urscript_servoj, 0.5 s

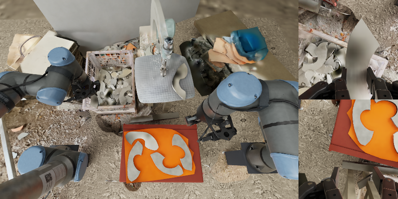R joints -1 -80 -107 -83 90 -106, 139 -135 383, 0 0 -100, -26 97 0, 54. L joints -99 -74 -128 -68 90 -216, 322 367 270, -1 0 -100, -44 90 0, 31. Camera -9 68 967, 40 -1 -92, -1 -100 0
servoj([-0.0090, -1.3951, -1.8684, -1.4491, 1.5718, -1.8548]) # right
rq_move(99) # right
servoj([-1.7272, -1.2940, -2.2399, -1.1864, 1.5659, -3.7612]) # left
rq_move(164) # left

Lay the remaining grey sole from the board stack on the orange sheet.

servoj([-0.1100, -1.4613, -1.7105, -1.5427, 1.5718, -1.9127]) # right
servoj([-2.1240, -1.2202, -2.2912, -1.2032, 1.5645, -4.2875]) # left
rq_move(253) # left
